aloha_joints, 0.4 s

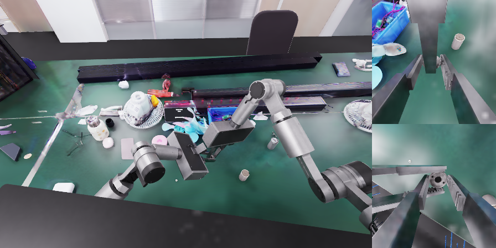R joints 153 -98 -118 -51 43 110 6, 479 -48 134, -17 29 -94, 48 -81 -34, 25. L joints -88 -106 141 -107 3 71 13, 475 -42 129, 38 -64 -67, -86 -50 0, 26. Torso joints 642. Base. Head 8 52. Camera 144 8 740, 61 8 -78, 13 -99 0
[-1.531, -1.858, 2.468, -1.875, 0.049, 1.247, 0.228, 0.28, 2.668, -1.715, -2.056, -0.889, 0.756, 1.913, 0.098, 0.28, 0.642, 0.000, 0.000, 0.000, 0.138, 0.905]

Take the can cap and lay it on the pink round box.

[-1.531, -1.858, 2.468, -1.874, 0.049, 1.245, 0.228, 0.20, 2.668, -1.715, -2.056, -0.889, 0.755, 1.913, 0.098, 0.44, 0.642, 0.000, 0.000, 0.000, 0.138, 0.904]
